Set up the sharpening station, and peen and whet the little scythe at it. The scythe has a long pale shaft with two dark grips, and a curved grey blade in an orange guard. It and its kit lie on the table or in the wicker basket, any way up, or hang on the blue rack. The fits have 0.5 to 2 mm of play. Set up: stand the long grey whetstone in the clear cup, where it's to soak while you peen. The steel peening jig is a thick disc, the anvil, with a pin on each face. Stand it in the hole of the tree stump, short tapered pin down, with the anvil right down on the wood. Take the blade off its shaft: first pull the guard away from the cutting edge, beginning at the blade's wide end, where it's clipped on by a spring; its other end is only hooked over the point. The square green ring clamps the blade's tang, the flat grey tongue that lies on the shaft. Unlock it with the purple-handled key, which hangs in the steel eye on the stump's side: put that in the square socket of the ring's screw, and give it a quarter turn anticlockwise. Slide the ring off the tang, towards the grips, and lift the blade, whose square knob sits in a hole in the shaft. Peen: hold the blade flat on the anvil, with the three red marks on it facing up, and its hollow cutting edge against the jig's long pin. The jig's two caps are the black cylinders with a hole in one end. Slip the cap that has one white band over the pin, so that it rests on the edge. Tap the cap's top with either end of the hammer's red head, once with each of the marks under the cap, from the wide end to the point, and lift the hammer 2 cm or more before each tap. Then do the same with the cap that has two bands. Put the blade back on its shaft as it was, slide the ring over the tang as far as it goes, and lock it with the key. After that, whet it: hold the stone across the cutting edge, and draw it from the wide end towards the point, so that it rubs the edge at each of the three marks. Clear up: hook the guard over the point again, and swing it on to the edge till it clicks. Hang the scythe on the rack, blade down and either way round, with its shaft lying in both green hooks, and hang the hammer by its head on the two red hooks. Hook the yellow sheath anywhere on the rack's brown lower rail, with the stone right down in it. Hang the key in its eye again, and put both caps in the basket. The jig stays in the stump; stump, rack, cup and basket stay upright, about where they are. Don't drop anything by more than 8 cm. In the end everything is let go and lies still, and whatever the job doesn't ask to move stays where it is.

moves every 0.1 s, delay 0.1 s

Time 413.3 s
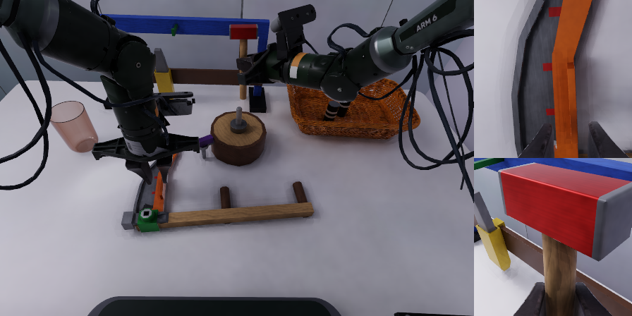C549 R503570381433531567572505569016 L465596318498600496600502510021

R494486502504499503490
R496491501502499502490
R498496500
R500497501
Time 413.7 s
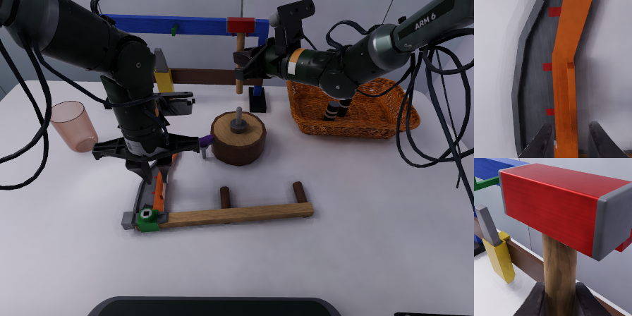C549 R501567382431527567571504571016 L465596318498600496600502510021

hold
hold
hold
hold
